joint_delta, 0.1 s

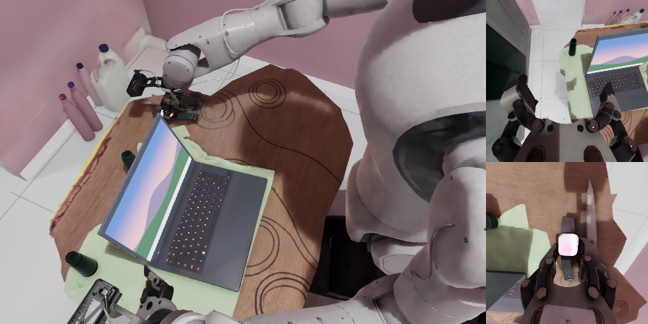R joints -26 -70 20 -43 -21 22 49, 587 -224 67, 35 0 -94, 1 -100 0, 36. L joints 84 -84 -118 -117 60 -33 -71, 450 351 279, 77 -21 -60, -25 -97 2, 121. Camera 235 397 905, 9 -50 -86, -98 -18 0

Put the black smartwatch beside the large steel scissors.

R498504500492500503496518
